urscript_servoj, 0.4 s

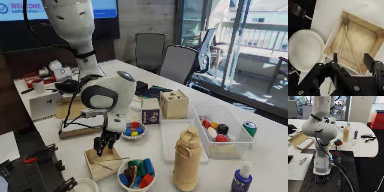R joints -10 29 8 -142 17 155 55, 381 16 112, -25 22 -94, 94 27 -19, 58. Camera 155 -510 635, 58 68 -45, 76 -65 -2
servoj([-0.1788, 0.5111, 0.1309, -2.4779, 0.3010, 2.7116, 0.9563])
rq_move(87)

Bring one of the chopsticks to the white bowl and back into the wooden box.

servoj([-0.1746, 0.6435, 0.1580, -2.4554, 0.3170, 2.8232, 0.9513])
rq_move(86)
